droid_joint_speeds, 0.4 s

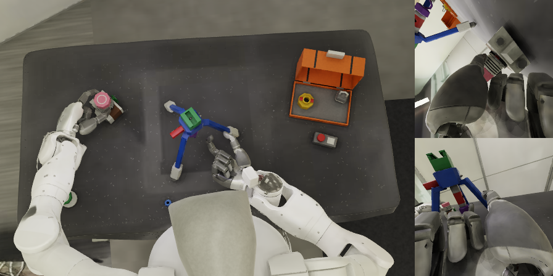R joints 9 -39 46 108 54 -9 -3, 426 -40 139, 84 30 46, 5 -87 48, 35, tips -49 -75 197, -46 -116 195, -23 -77 97, -4 -81 91, 15 -88 82. L joints 57 -49 5 52 -49 -10 25, 583 306 66, 37 -78 -51, 90 44 0, 43, tips -47 72 199, -46 127 199, -21 75 100, -1 76 94, 18 83 84. Camera 75 26 1538, 24 -2 -97, -10 -100 0

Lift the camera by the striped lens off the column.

[0.00, 0.00, 0.00, 0.00, 0.00, 0.00, 0.00, 0.61, 0.000, 0.000, 0.000, 0.000, 0.000, 0.000, 0.000, 0.000, 0.000, 0.000, 0.000, 0.000, 0.000, 0.000, 0.000, -0.04, 0.05, 0.05, -0.08, -0.03, 0.02, 0.02, 0.69, 0.000, 0.000, 0.000, 0.000, 0.000, 0.000, 0.000, 0.000, 0.000, 0.000, 0.000, 0.000, 0.000, 0.000, 0.000]
